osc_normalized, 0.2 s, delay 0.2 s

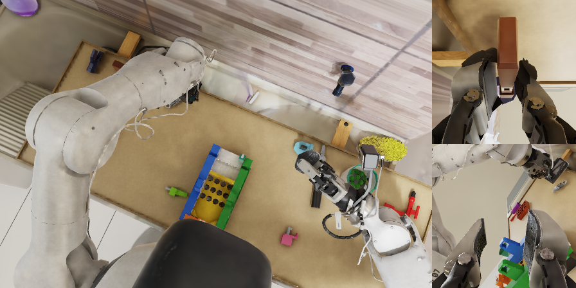R 399 -114 206, 26 95 15, 53 -1 -85, 36. L 473 338 59, 0 52 -86, -100 2 1, 13. Camera 189 1 1060, 19 8 -98, 40 -91 0

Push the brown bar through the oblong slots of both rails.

[-0.003, 0.011, 0.003, -0.001, 0.000, 0.007, 0.37, -0.008, -0.104, 0.078, -0.195, 0.029, 0.105, 1.00]
